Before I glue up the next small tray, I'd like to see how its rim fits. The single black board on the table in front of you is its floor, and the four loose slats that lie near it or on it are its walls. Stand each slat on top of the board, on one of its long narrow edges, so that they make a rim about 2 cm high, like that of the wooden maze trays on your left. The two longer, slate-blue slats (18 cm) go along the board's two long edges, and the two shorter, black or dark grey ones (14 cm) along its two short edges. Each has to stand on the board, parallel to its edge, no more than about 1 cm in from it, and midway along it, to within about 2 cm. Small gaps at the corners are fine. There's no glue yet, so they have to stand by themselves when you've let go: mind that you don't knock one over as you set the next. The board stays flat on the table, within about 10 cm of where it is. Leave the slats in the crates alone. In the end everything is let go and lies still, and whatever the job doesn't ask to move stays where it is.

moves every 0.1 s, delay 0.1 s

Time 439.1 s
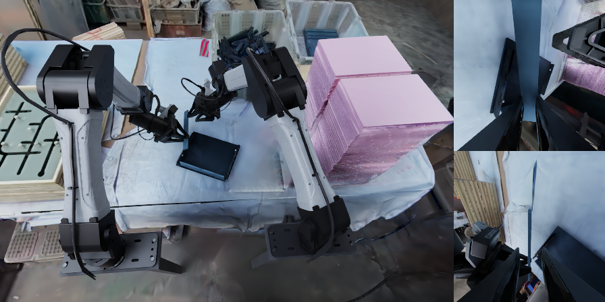C559 R473663382427568499568573505036 L469673364573569505568427509022

hold
R493506498
R486512497499500499500
R481517495
R477519494498501499500
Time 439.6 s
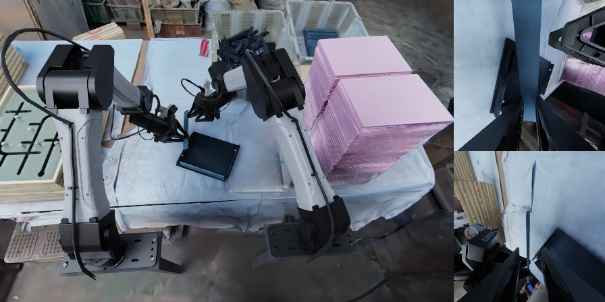C559 R471667382427568498568573504036 L469673364573569505568427509021

R481512494498501499490
R488506497499501499490
R494500501501502499495
R495499503
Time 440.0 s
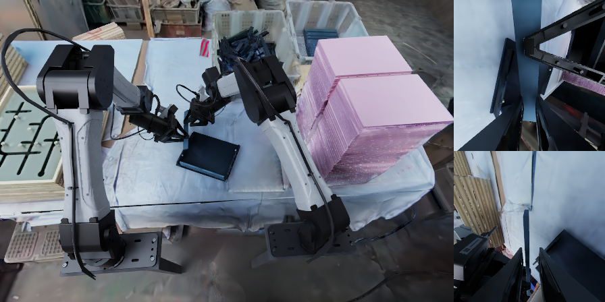C559 R468669381427568497568573503026 L469673364573569505568427509021

R496499502
R497500501
R497500500501501499490
R497500499501500499490
